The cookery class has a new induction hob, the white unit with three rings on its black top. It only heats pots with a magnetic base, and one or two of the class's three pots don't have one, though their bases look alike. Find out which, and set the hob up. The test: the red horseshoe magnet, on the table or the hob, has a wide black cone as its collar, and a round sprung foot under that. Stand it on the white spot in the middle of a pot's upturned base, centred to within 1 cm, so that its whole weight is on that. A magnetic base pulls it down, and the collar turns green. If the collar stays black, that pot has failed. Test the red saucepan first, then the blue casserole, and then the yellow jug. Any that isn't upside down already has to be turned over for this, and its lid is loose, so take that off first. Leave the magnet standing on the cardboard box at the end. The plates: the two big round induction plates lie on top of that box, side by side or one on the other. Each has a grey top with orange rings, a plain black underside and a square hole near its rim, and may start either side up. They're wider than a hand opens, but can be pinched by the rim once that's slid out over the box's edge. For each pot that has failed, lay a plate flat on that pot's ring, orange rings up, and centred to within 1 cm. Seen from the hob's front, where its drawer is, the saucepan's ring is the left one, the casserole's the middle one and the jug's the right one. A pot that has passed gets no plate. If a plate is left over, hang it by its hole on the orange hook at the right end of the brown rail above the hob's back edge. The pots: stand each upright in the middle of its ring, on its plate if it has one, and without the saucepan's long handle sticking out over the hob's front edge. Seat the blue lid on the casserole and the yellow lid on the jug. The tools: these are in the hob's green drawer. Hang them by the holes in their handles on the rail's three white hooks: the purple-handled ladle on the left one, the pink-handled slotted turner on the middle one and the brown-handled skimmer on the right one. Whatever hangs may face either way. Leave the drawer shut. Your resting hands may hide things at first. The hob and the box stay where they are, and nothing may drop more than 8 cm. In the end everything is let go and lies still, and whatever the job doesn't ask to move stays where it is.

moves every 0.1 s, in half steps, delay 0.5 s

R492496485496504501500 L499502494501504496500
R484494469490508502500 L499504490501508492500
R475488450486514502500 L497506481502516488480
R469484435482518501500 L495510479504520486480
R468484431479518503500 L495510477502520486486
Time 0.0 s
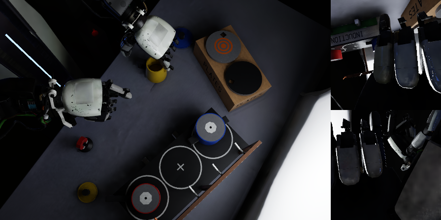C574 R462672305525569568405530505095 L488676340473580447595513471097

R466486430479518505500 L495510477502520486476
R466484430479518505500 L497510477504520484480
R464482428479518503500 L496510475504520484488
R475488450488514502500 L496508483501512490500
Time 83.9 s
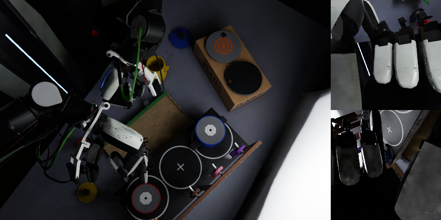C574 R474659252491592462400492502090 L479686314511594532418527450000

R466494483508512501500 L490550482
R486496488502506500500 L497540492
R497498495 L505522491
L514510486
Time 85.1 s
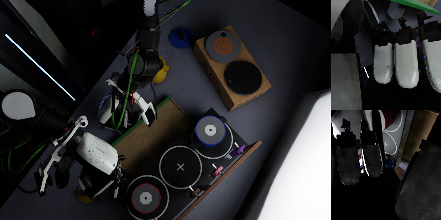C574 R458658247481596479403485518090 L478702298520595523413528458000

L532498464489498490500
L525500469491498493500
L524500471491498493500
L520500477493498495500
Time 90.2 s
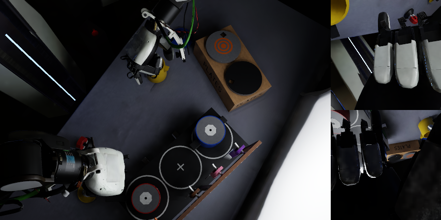C574 R456654260464572559415448511090 L494683334489598518425503434091

R502498502504500501500 L504502513502498502500
L504500511
L503500505
hold
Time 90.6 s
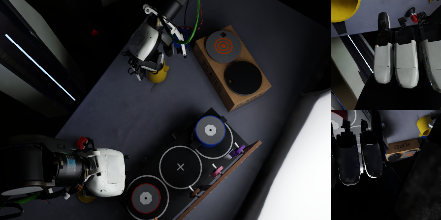C574 R456654261464569562416447510090 L494684338484597518426501432091

hold
hold
L500512498498498502500
L500524500
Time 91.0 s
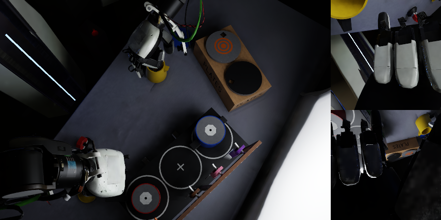C574 R456654261464568564416447509090 L494684340483597519427501432091

L498538502
L496546499
L498542500
L498532500
L498516500502498500460
L498506500502498500460
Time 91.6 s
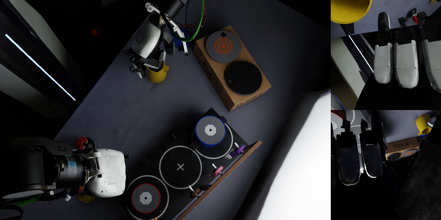C574 R457654261464568564416447509090 L495687340483597517427500431091

L498500498500498500460
L498500498500500502460
L498500498500500502460
L500500500500500500460
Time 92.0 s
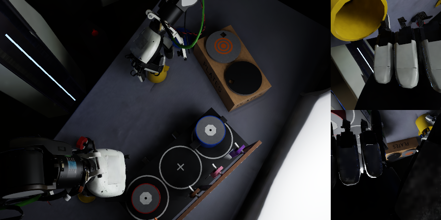C574 R457654261464568564416447509090 L495693340482597518427500431087

L498500500500500500460
L498470498
L498440498
L501450496
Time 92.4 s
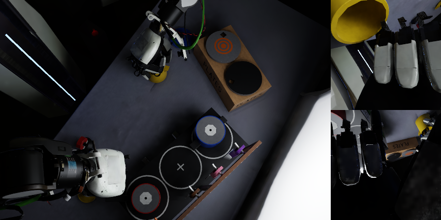C574 R457654261464568564416447509090 L495694340483597518428500430061

L503476496
hold
L496500499
L496500497
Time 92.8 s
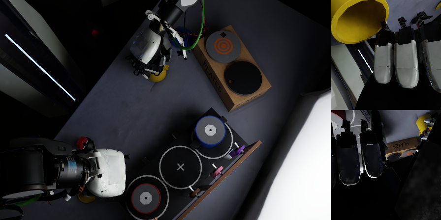C574 R457654261464568564416447509090 L494691341481596520428501430061

L496500497
L496498497
L496498497
L496498497
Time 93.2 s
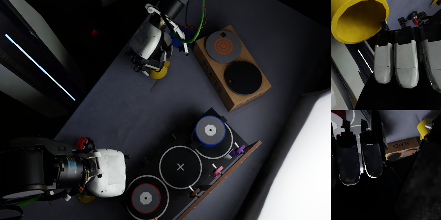C574 R457654261464568564416447509090 L495687341483597519428501430061

L496500497
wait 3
R498504502505502505500 L493494493494502497490
R498510502509504509500 L488488488491504495490
R493518503515506518500 L473478480483506491490
R490524502521508525500 L466472471478508485490
R491524505524510530500 L454466467474508484490
R493524503526512530500 L451464464472510484490
R497524506528512530500 L450464466474508484490
R497522506528514528500 L450464466472508482490
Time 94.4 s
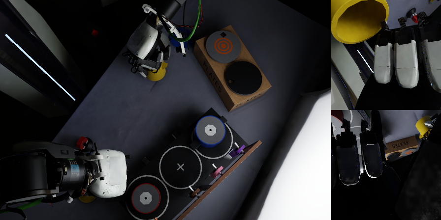C574 R457654262463563568418443508090 L493685338486598514426499432061

R503520508528514526500 L451464464472510482490
R505518509528514526500 L450466466474510484490
R509516522531510523500 L451466464472510484490
R511512536534506519500 L451468464472508484490
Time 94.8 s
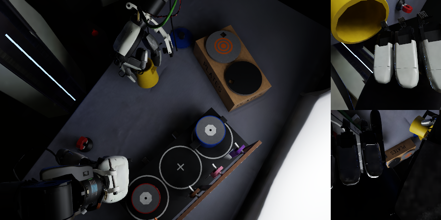C574 R455658264457542580430428500090 L486679331500600494421497438060

R514508553536502515500 L451468464474508484490
R517508563536498513500 L449468464474510484490
R518508567539498512500 L447466462472512484490
R517508561535500511500 L451470464476510486490
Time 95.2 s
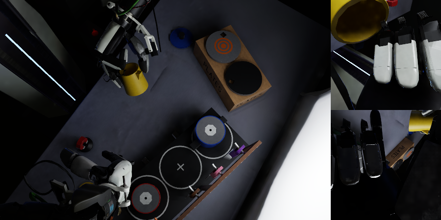C574 R455661266458520589441420491090 L478672324512596475417496445060

R513508538521500507500 L465482477485506494490
R510508530518500505500 L473484480487506494490
R510504530519502505500 L477482480485506492490
R508506525517502507500 L477484480485506494490
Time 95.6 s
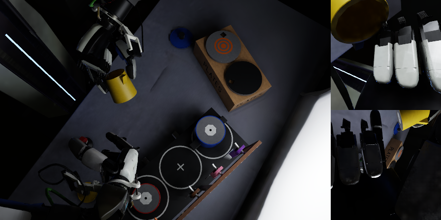C574 R458662277460489591449420468090 L469664316525584453412499452060

R507506523514500504500 L478486483488504496490
R504504517510500503500 L484490487492504497490
R502504512510500503500 L487490490492504497490
R502504510508500501500 L487490490492504497490
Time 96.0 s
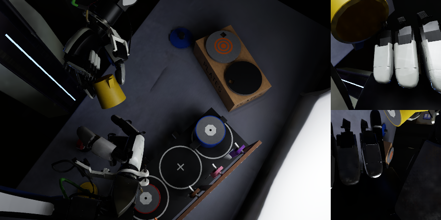C574 R461662285461471588452425454090 L463660311529576442410501456060

R502504510508500503500 L487490490494502497490
R502502512508500503500 L489490490494502497490
R502504510508502501500 L489490492492504497490
R502504510506500501500 L489492492492502497490
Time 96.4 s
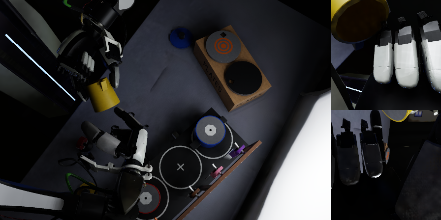C574 R463662289462463585453429448090 L460658308530571436409501459060

R499504504 L493494495
L496498497
hold
hold
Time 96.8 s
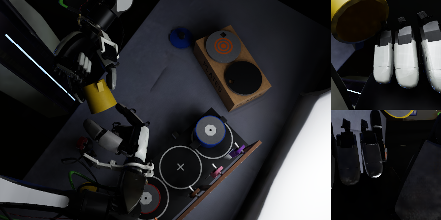C574 R463662291463457583453432444090 L458656307531567433408502460060

hold
hold
hold
hold
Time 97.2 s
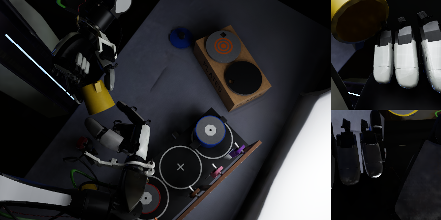C574 R464663292463456582453433443090 L457655306532565431408502460060

R497498508497498506500
R491496517494494511500
R487494522492492511500
R486490526497494508500
R489490523497496504500
R489492517
R493494509498498502500
R493494507
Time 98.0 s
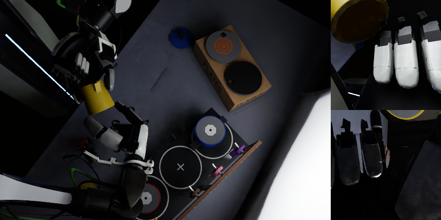C574 R463663292465456583457429444090 L457655306532565431408502460060

R493496509
R492494511
R495496507
R498496502500500498460
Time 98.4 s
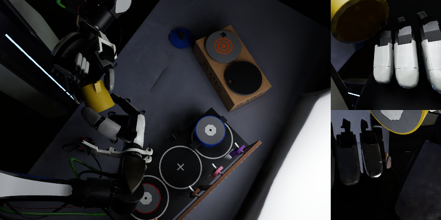C574 R460662298463456582462426444090 L457655306531565431408502460060

R500498498500502498460
R500498498498502500460
R500500498498502500460
R502500500498500498460
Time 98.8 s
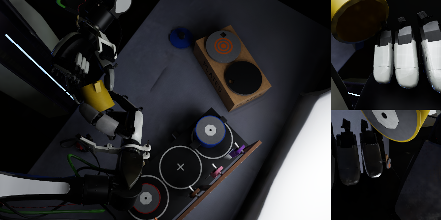C574 R459661300463456582463426444090 L457655306531565431408502460060

R502500500500500500460
R502500500500500500460
hold
hold
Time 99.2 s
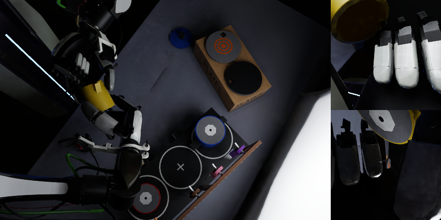C574 R458661300463456582463426444065 L457656306532566432408502460060

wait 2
L500500500500502500530
L500500500500502500530
L500500502500500500522
L504506503504498499514
L504510503504498499509
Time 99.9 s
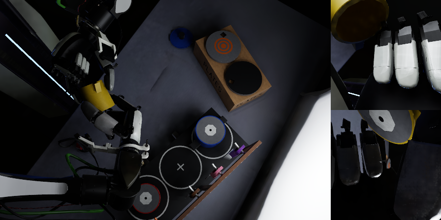C574 R458660300463456582463426444065 L457656306532566431408502460060

L504508503504498499506
L504510503
L504508503
L504510503
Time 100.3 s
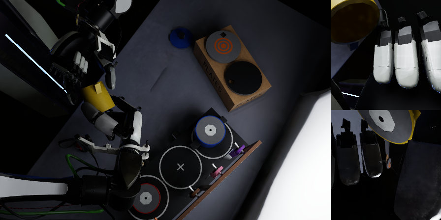C574 R458661299463457582463426445065 L456654306530564429408501461078

L503506507
L502504510
L496496524
L490492537
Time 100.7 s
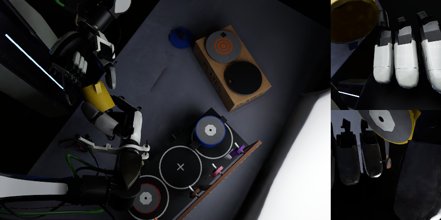C574 R459661300463457582463426444065 L456654306530564429408501462082

R502490488 L493492546510496503500
R505478477 L501492549517494507500
R512464463497500495490 L519496547525490508500
R515458456495500493490 L532500545531488509500
R515472470490496484490 L540504542533488509500
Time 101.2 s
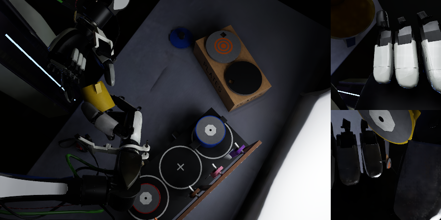C574 R459661300463457582463426444065 L455653307530564429408501461082

R510492485485492478490 L545502539531488507500
R507510507480490471490 L547500537531488507500
R507516521480488469490 L549500536532486505500
R504518525481486467490 L550496532528488502500
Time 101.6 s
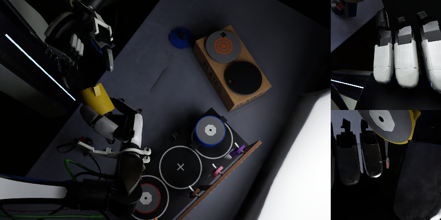C574 R460656296461458582463426444065 L455651317527574439409499458082

R504518525479486467490 L550496530524488502500
R504520525479486467490 L550496528522488501500
R504520525481486467490 L549498527524490504500
R502520525481486467490 L549494523522490503500
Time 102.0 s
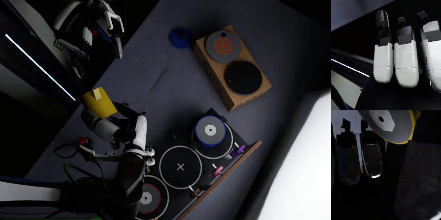C574 R462655293454471584455426450065 L460652324521588459412499452082

R502520525479486467490 L549494523522490503500
R502518525479486465490 L547496525525490506500
R502518527481486465490 L547498527527488510500
R502518527481484467490 L549498525527488510500
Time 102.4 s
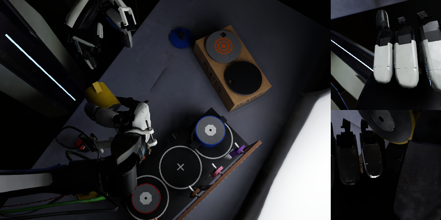C574 R463659298441498581443431456065 L467653332515597483417503445082

R502520527481484467490 L549500527529488510500
R504520529481486467490 L557502525529484510500
R502520529481486467490 L565504524527480508500
R502518527480484469490 L576504519525478506500
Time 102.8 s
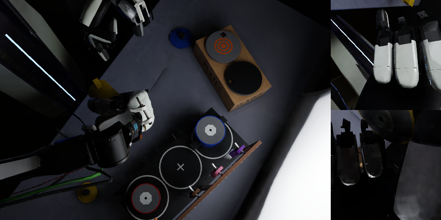C574 R464664302436523574432439460065 L475653338508600504421509440082

R500516526482484471490 L579506516524476504500
R499514522487488478490 L562504507516482502500
R499514522487488478490 L561504509516482502500
R501518522486486474490 L567506514520476503500
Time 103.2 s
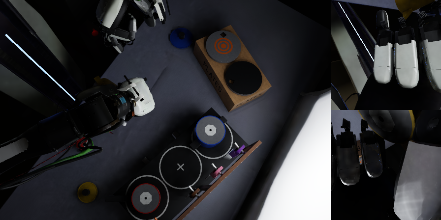C574 R465668306438544565424448462065 L482653344500597523425515436082

R499514518489488480490 L557506510516480502500
R498516524487488478490 L547506507512484502500
R503520523482486471490 L545506509514484502500
R502522531478480468490 L532504505510488501500
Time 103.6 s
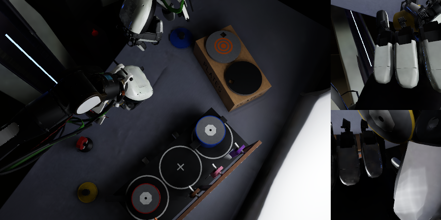C574 R466670310443563553418458461065 L496654347494592538433524429082

R494524538480480471490 L516502500504494501500
R494524538478480468490
R495524536478480468490
R493526535478480470490
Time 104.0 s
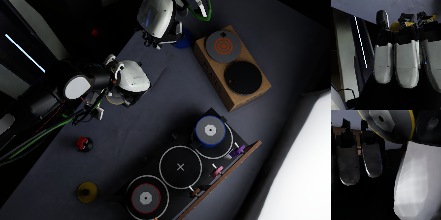C574 R468674311454578542413469462065 L506655350487587547441532425082

R493526535480480471490
R495526536480482471490
R495526534480484473490
R494528529485486480490
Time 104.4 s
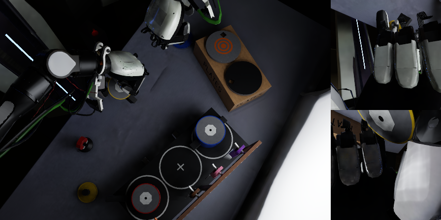C574 R469678316470592526411483457065 L509656351486586550444534425082

R492528525490490486490
R495524518493492491490
R498516512495494493490
R503512507497496493490
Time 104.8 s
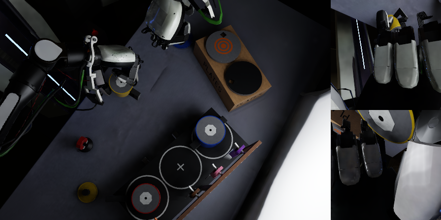C574 R470682320489599509413495450065 L510656351485585550444534425082

R503512505
R501512504
R501512504
R501510504498498498490
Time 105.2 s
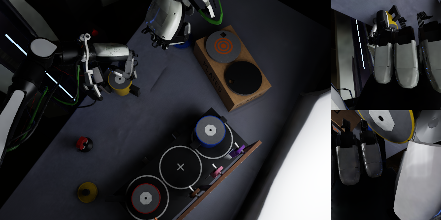C574 R468687324497600503416499446065 L510656351485585550444534424082

R504504503
R503500505
R503498505
R504496503
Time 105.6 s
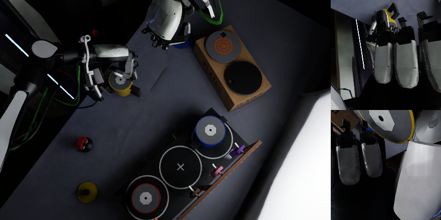C574 R469689324498600502416499445065 L510656351485585550444534424082

R504498503
R504498503
R504496503
R504496503
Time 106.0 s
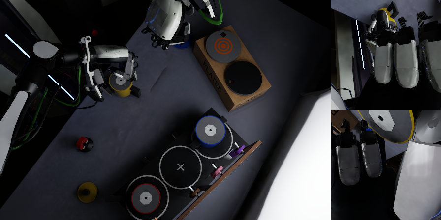C574 R468691324498600501416499445065 L510656351485585550444534424082

R502496502
R502496502
R504498503
R504498501
R504498501
R501500504499508496490
R501504504497518495490
R501510508496518497490
R500512514500514498490
R502512512500508498490
R503512507
R503508505
R502502502498498498532
R504500503500498498532
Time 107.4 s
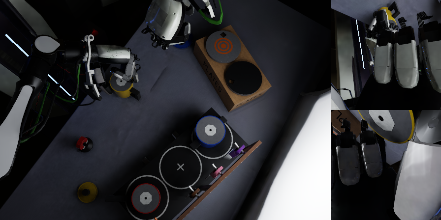C574 R469692324499600500411499455065 L510656351485585550444534424082

R504498503500498498525
R502500502498498498515
R502500502498498498509
R502500502500498498507
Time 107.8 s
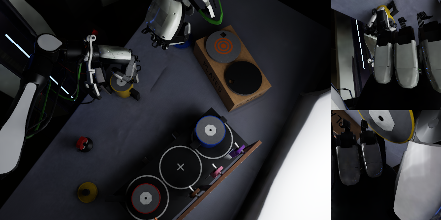C574 R468694325499600500409499458065 L510656351485585550444534424082

R500500502500498500505
hold
hold
hold
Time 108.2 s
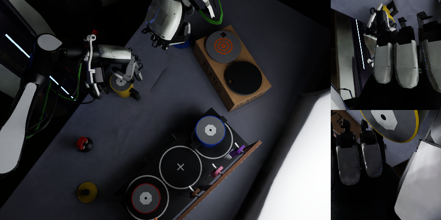C574 R469694325500600500409500458086 L510656351485585550444534424082

hold
hold
hold
hold
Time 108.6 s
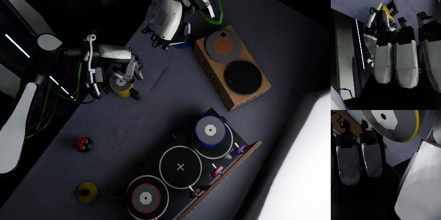C574 R469694325500600501409500458088 L510656351485585550444534424082

R500494500 L497500492498506498500
R500488502 L496500485499510496500
R497472506 L492502471497522492494
R497458508 L486502458498532490494
R489446492500506500500 L479502450498538490488
R481440475502510502500 L476504446496540489489
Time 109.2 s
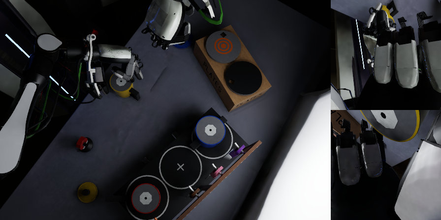C574 R469694325500600500410500457088 L510656351485586550444534424082

R474448454501516504500 L474506454497536492485
R475456436499518504500 L476506460497530493489
R472464429497520506500 L477506464497528495494
R472468427499520506500 L477506466497526495500
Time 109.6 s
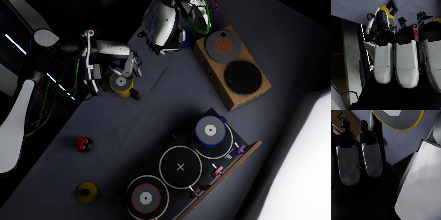C574 R468689326499600500410499457088 L509656345498587549435536433080

R472468427499520506500 L474508468499526496500
R473468425499520506500 L472508468499526496500
R484476447500516502500 L481504479498518498500
R482476447500516502505 L479506479498518500500
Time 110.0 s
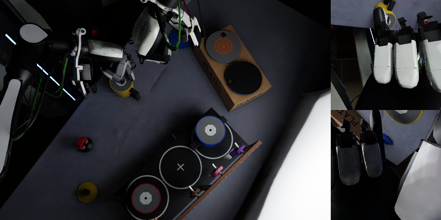C574 R463680318495600501406496465088 L504657336515588545423539449064

R475476440499516506505 L473508476496522497500
R472470431499518506505 L468510471496526497500
R484478447500516502500 L475506480498518500500
R482478447500516502500 L474506482498518500500
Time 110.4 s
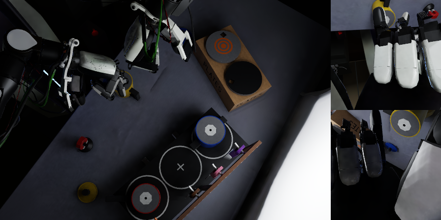C574 R458675306491600501403491477088 L500659330524588540417540462064

R475476440499518506500 L469508477496524499500
R470472431501520506500 L463512474496528499500
R482480447500516502500 L472508482498518500500
R480482444500516502500 L472508484498516500500
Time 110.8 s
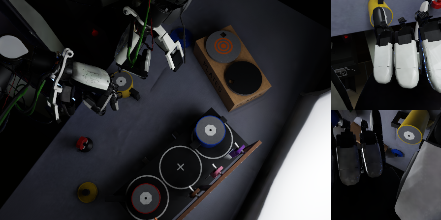C574 R453671298487599502402487485089 L496660326530589535413541472064

R473484439501518506500 L465510479496522501500
R470480429501522506500 L457512477496528501500
R480484444500518502500 L470508485498518502500
R480488446502518502500 L470508487498518502500
